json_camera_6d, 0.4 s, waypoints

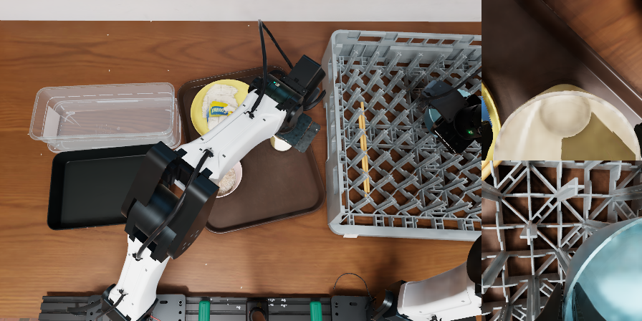R 420 -65 722, -2 4 100, 73 -69 4, 6. L 105 -78 781, 20 7 98, 82 54 -20, 93. Camera 789, 0 -34 -94
{"right": {"position": [0.420, -0.065, 0.722], "rotation": [-0.688, -0.726, 0.011, 0.725, -0.687, 0.042], "gripper": 0.006}, "left": {"position": [0.105, -0.078, 0.781], "rotation": [0.542, -0.839, -0.051, 0.817, 0.541, -0.200], "gripper": 0.093}}

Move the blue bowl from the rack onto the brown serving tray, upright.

{"right": {"position": [0.412, -0.081, 0.681], "rotation": [-0.688, -0.726, 0.009, 0.726, -0.687, 0.042], "gripper": 0.000}, "left": {"position": [0.104, -0.095, 0.738], "rotation": [0.537, -0.842, -0.054, 0.822, 0.536, -0.190], "gripper": 0.093}}
